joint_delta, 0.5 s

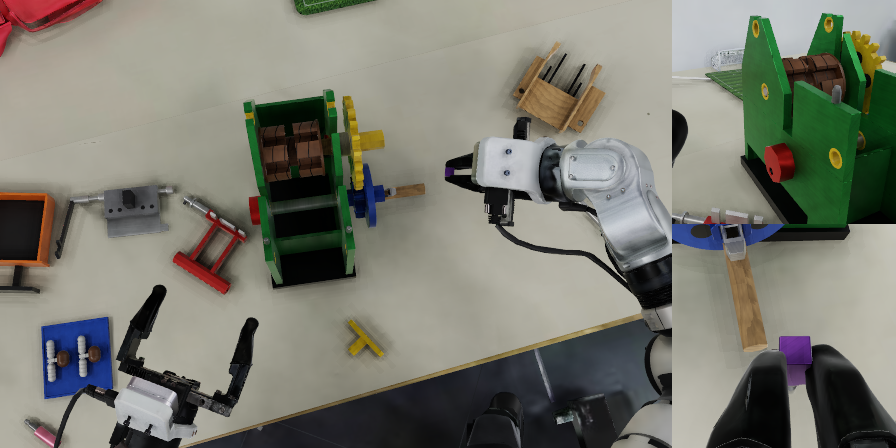R joints -46 -61 20 14 24 14 63, 352 -163 100, 41 67 -61, 91 -33 25, 9. L joints -10 90 -51 -26 -55 -52 11, 264 131 169, 81 -58 11, -58 -81 -1, 81. Camera 149 32 835, 24 -7 -97, -27 -96 0

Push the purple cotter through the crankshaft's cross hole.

R405536547490555523537491 L500500500500500500500501
